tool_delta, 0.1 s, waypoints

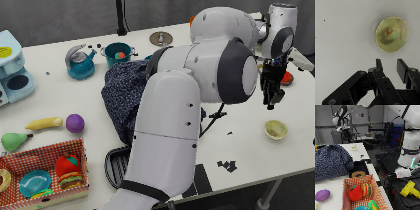R 385 838 750, 7 97 -23, 16 -24 -96, 30. Camera 965, 0 75 66, 100 0 0

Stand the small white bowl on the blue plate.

R518488503498498493501
